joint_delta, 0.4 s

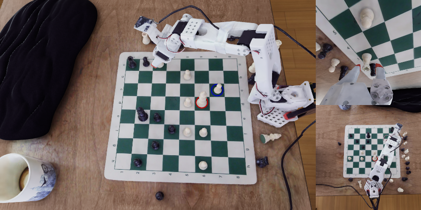R joints 30 26 -7 47 91, 260 -146 40, 36 -23 -90, 52 85 -1, 27. Camera 226 196 575, 7 -36 -93, -99 5 -9

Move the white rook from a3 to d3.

R496502514481501501
